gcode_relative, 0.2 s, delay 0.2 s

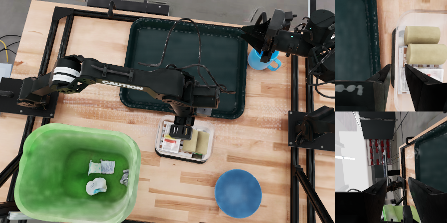R 215 -182 255, 26 94 -21, -6 -21 -98, 31. L -18 -54 121, -7 -27 -96, -100 7 6, 19. Camera -222 -1 953, 25 2 -97, 12 -99 1

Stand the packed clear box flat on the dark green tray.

T1 G91 G1 X0.0 Y0.0 Z0.0 A0.0 B0.0 C0.0 S29.8
T2 G91 G1 X-0.2 Y-0.1 Z-9.1 A0.0 B0.0 C0.0 S18.8
